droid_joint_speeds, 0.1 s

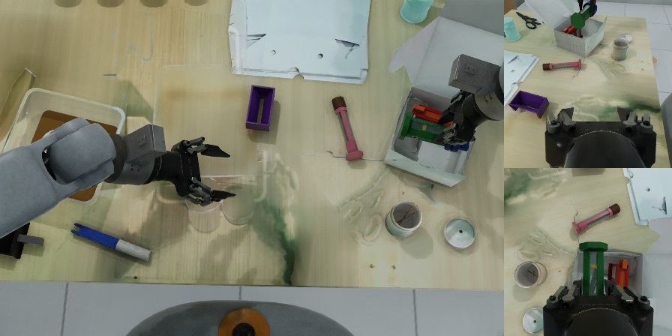R joints -12 38 -18 76 -13 -28 -87, 544 -342 145, 8 20 -98, 97 -25 3, 34. L joints -9 -34 67 -103 -54 21 30, 450 32 146, 13 -70 -70, -98 -18 0, 72. Camera 91 -19 1251, 32 1 -95, 3 -100 0

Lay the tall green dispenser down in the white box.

[0.02, 0.01, -0.11, -0.21, 0.18, 0.06, 0.09, 1.00, 0.00, 0.00, 0.00, 0.00, 0.00, 0.00, 0.00, 0.29]
